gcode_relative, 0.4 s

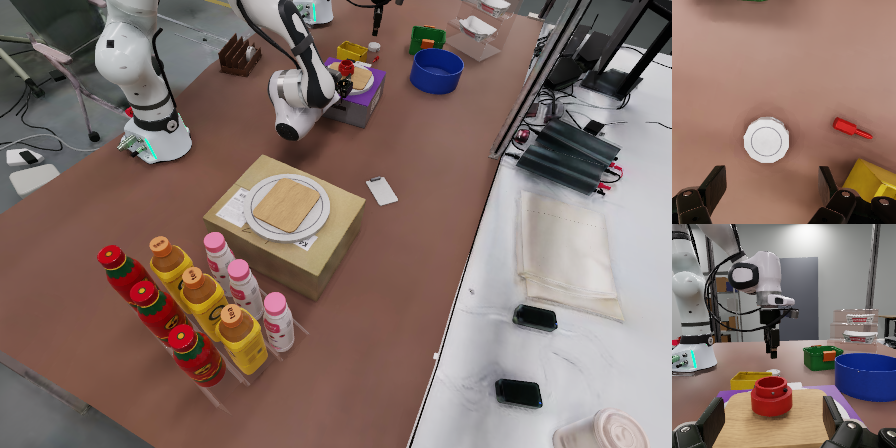R 401 -106 176, -3 100 0, 100 3 0, 82. L 335 411 88, -1 -1 -100, 33 -95 0, 75. Camera 846 -1122 841, -22 55 -80, 90 44 6

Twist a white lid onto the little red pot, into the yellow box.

T2 G91 G1 X1.7 Y2.4 Z-0.8 A0.2 B0.0 C0.5 S75.7
